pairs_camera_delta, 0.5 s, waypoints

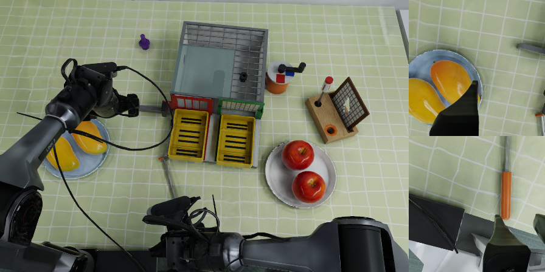R -43 231 739, -6 22 97, 95 -28 12, 43. L -227 -60 818, -9 14 99, 99 -9 10, 84. Camera 850, 0 -38 -92

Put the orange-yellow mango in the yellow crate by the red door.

R: position x=+0 y=+0 z=+0 grip=-1 | L: position x=-77 y=+44 z=-8 rotation rx=+4.2 ry=-11.9 rz=-33.1 grip=+1
